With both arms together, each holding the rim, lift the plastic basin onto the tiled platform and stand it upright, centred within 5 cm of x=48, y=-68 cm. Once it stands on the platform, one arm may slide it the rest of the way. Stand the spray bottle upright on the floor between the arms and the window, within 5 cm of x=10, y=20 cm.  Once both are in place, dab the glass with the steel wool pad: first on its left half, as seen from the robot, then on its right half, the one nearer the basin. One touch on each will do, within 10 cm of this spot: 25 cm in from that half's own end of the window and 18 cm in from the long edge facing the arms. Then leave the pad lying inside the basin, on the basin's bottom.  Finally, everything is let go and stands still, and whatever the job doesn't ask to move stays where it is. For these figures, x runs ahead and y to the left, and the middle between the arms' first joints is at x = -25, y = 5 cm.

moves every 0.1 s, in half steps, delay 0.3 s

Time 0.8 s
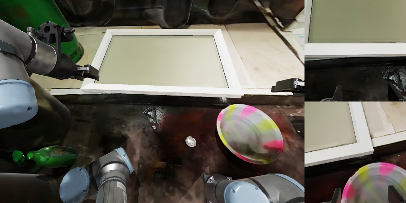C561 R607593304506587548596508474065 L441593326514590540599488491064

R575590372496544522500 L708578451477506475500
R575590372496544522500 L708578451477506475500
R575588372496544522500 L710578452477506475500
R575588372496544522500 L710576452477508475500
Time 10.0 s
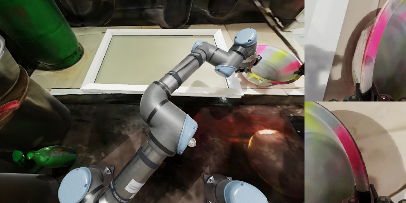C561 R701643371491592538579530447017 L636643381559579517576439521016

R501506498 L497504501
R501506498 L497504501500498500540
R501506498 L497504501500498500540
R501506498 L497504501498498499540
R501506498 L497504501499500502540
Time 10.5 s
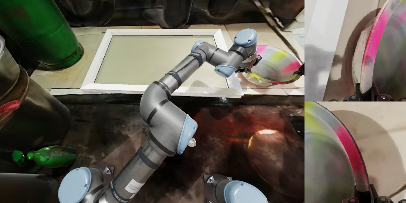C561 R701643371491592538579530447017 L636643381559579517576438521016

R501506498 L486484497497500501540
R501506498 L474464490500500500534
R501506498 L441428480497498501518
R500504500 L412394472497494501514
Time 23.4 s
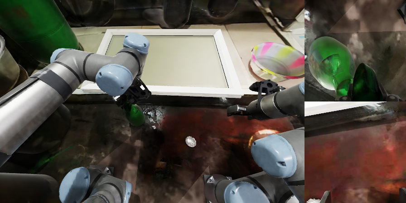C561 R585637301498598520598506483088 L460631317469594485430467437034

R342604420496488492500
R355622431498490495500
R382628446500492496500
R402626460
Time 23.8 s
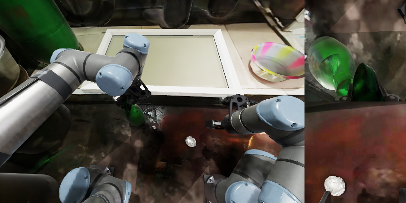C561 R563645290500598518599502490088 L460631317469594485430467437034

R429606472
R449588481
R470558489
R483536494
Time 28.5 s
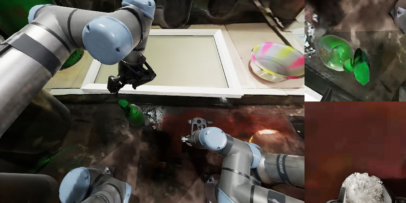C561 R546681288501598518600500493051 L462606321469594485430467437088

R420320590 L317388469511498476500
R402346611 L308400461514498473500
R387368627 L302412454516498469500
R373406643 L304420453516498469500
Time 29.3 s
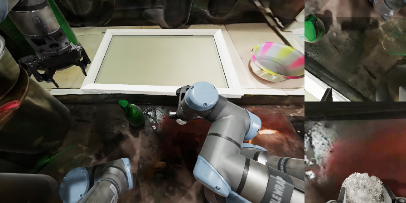C561 R525645311501598518600500493051 L420580315487599493427486434088

R350498669 L406464476508500484500
R350502669 L440476484506500489500
R350504669 L463486491504500495500
R350504669 L481492495
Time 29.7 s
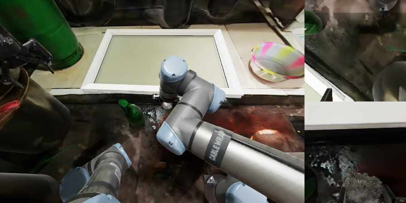C561 R507642330501598517600500493051 L402573310497600498426497433088

R350506669 L490496498
R350506669 L496498499
R350506669
R350506669
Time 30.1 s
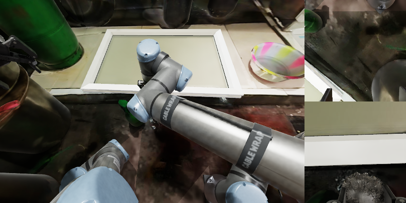C561 R489643350501598518600500493051 L398572309499600500426499433088

R350506669
R353506667
R353508667
R358516661
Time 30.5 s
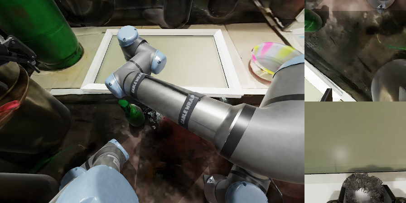C561 R471643370501598518600500493051 L398571309499600500426499433088

R364526654
R390552626
R415574599
R447578563
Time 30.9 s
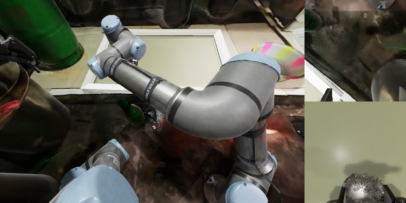C561 R453644390501598518600500493051 L398571309499600500426499433088

R468574539
R485554522
R493534512
R497520508
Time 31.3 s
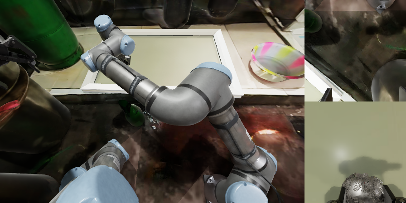C561 R443651400501598518600500493051 L398571309499600500426499433088

R499510504
R500506504
R501504503
hold
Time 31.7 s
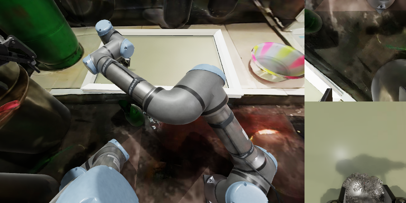C561 R442656402501598518600500493051 L398571309499600500426499433088

hold
hold
R500502500
R500504500
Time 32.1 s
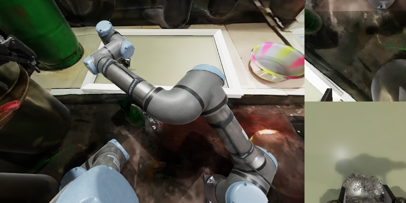C561 R442656403501598518600500493051 L398571309499600500426499433088

R500506500
R501508498
R501510498
R501510498
R501510498
R500508500
R500510500
R500510500
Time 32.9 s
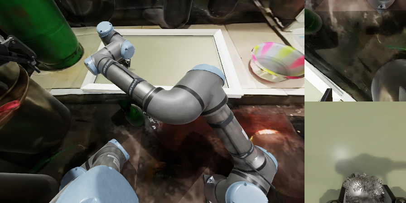C561 R442658403501598518600500493051 L398571309499600500426499433088

R501510498
R501510498
R501510498
R500500500
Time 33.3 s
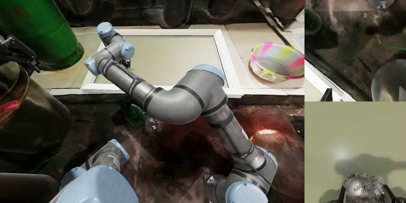C561 R442658403501598518600500493051 L398571309499600500426499433088

hold
R500498500
R501496498
hold
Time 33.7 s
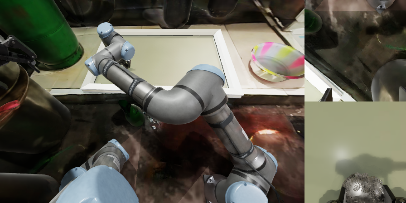C561 R442658403501598518600500493051 L398571309499600500426499433088

hold
hold
R509478499
R518458498
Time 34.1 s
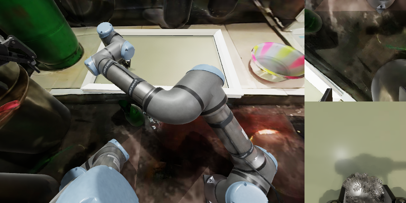C561 R442658403501598518600500493051 L398571309499600500426499433088

R559434496
R596412495
R642426491
R675446488
R699466486
R711482484
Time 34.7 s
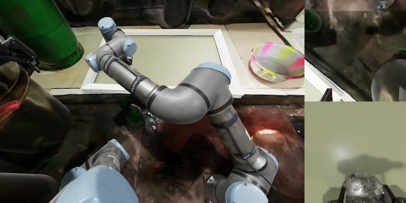C561 R450651402501598517600500493051 L398571309499600500426499433088

R718490482
R722494482
R722494482
R722496482
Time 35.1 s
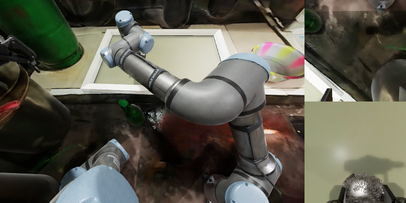C561 R473647401501598517600500493051 L398571309499600500426499433088

R722496482
R722496482
R722496482
R722496482
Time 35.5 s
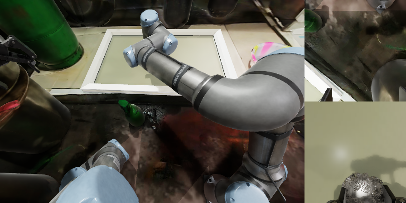C561 R500646399501598517600500493051 L398571309499600500426499433088

R722496482
R722496482
R715508483
R706518484
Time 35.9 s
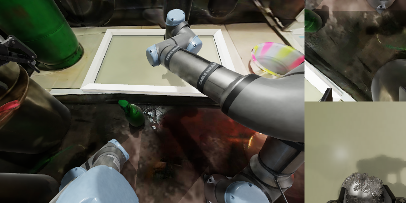C561 R527646397501598517600500493051 L398571309499600500426499433088

R671542487
R639562487
R597566491
R566562495
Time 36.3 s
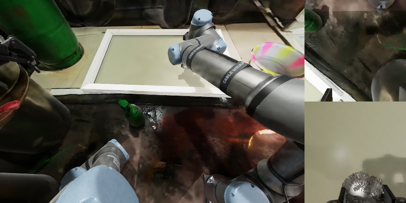C561 R552648396501598517600500493051 L398571309499600500426499433088

R538548495
R522532498
R511518498
R504510500
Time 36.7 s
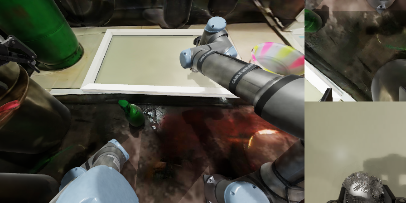C561 R564655395501598518600500493051 L398571309499600500426499433088

R503506499
hold
R500504500
R500506500
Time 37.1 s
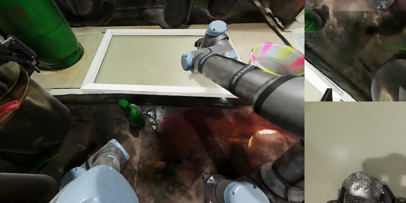C561 R565657395501598518600500493051 L398571309499600500426499433088

R500506500
R500506500
R500506500
R500508500
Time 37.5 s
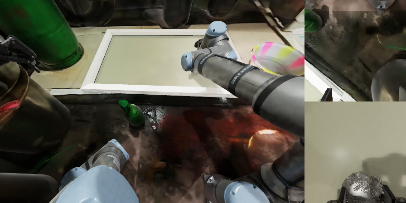C561 R565657395501598518600500493051 L398571309499600500426499433088

R500508500
R500508500
R500500500
hold
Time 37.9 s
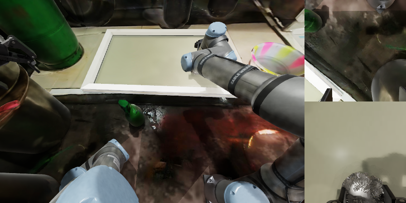C561 R565658395501598518600500493051 L398571309499600500426499433088

hold
R501496498
R501494498
R500492500
R500490500
R499490502
R499490502
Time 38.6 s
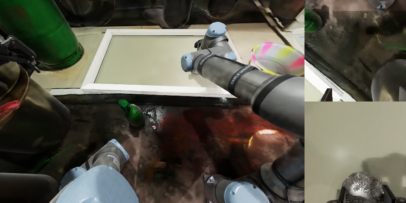C561 R565658395501598518600500493051 L398571309499600500426499433088

R499490502
R509470503
R522452504
R558416504
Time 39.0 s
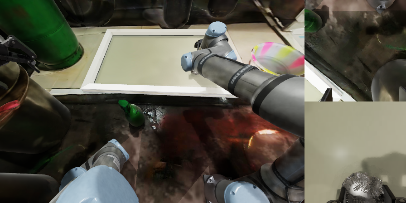C561 R565658395501599517600500493051 L398571309499600500426499433088

R590388505
R632384506
R666390508
R691406509
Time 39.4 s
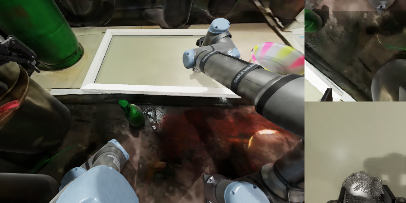C561 R569652395501599517600500493051 L398571309499600500426499433088

R706420508
R716430509
R721438509
R722444510
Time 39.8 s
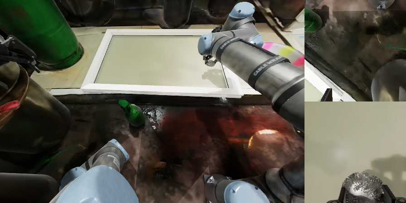C561 R589639396501598517600500493051 L398571309499600500426499433088

R725448508
R725454508
R728458507
R728468505
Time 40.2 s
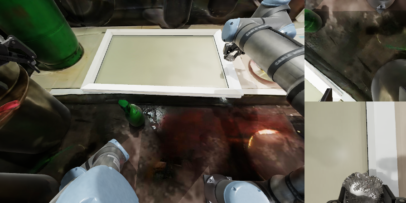C561 R616632398501598518600500493051 L398571309499600500426499433088

R729474504
R729486504
R730494502
R719518502
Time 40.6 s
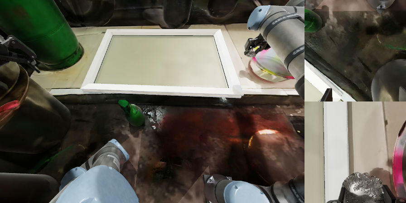C561 R643627399501598518600500493051 L398571309499600500426499433088

R709538500
R675574501
R643604500
R598630500
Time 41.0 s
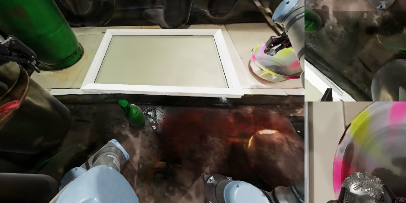C561 R670627399501598518600500493051 L398571309499600500426499433088

R566646501
R540646502
R523644500
R513620500
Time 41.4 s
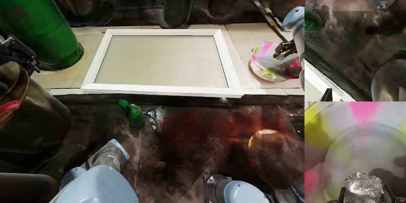C561 R685638399501598518600500493051 L398571309499600500426499433088

R506598500
R503566499
R501542498
R500524500
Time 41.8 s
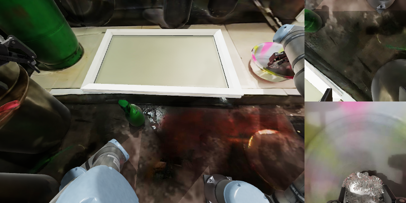C561 R689656399501598518600500493051 L398571309499600500426499433088

R498512499
R498508499
R498504499
hold
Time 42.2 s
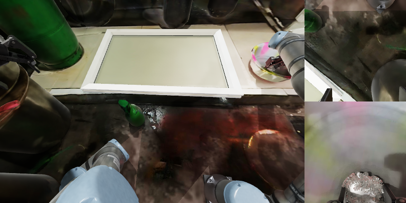C561 R689660399501598518600500493051 L398571309499600500426499433088

hold
hold
R500500500500500500530
R499500502500500500530
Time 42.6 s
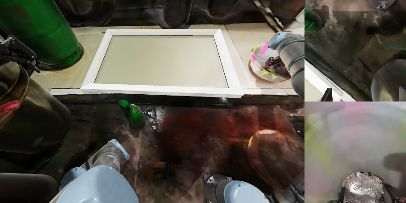C561 R689661399501598518600500493051 L398571309499600500426499433088

R499500502500500500530
R500500500500500500530
R501478496500500500527
R500458494500500500512
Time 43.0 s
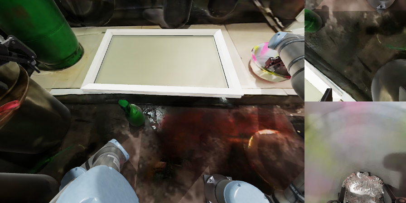C561 R689661399501598517600500493053 L398571309499600500426499433088

R499414485
R501370479
R502340473
R501324468
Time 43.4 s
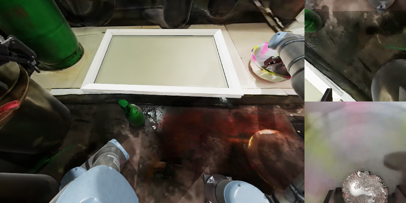C561 R689659399501599517600500493081 L398571309499600500426499433088

R501332468
R500346470
R500376477
R501402481
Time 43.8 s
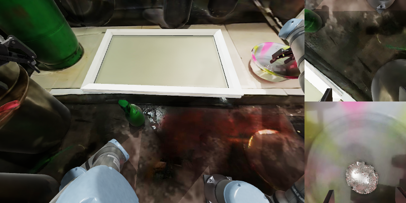C561 R689641396501599517600500493081 L398571309499600500426499433088

R500432487
R501456492
R502472494
R501482496
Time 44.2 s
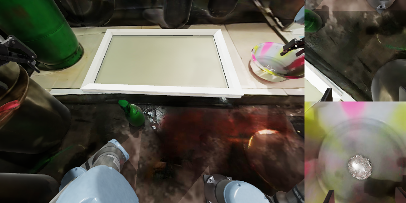C561 R688627393501599517600500493081 L398571309499600500426499433088

R501488496
R501492498
R501494498
R502498501
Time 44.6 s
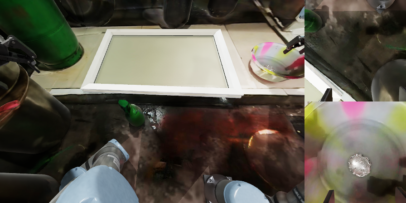C561 R688625393501599517600500493081 L398571309499600500426499433088

hold
hold
hold
R500504500
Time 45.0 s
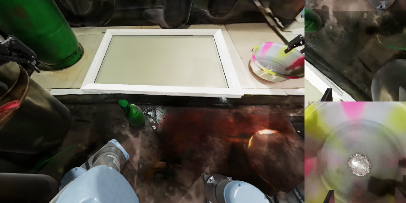C561 R689624393501598518600500493081 L398571309499600500426499433088

R500506500
R500506500
R500504500
R500504500
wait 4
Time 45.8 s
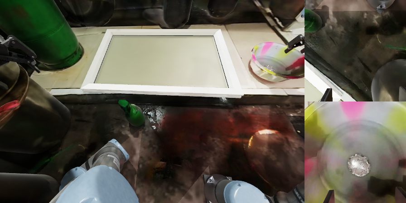C561 R689624393501598518600500493081 L398571309499600500426499433088

hold
hold
hold
hold
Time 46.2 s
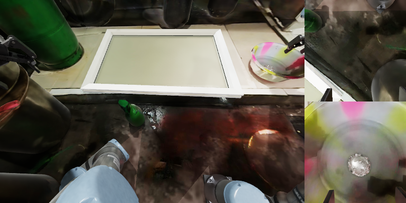C561 R689624393501598517600500493081 L398571309499600500426499433088

hold
hold
hold
hold
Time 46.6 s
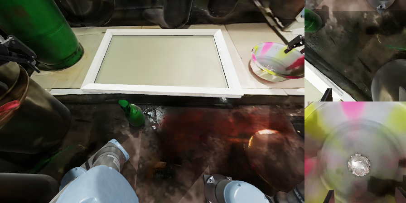C561 R689624393501598517600500493081 L398571309499600500426499433088

hold
hold
hold
hold
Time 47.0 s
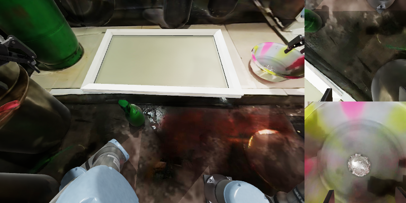C561 R689624393501598517600500493081 L398571309499600500426499433088

done
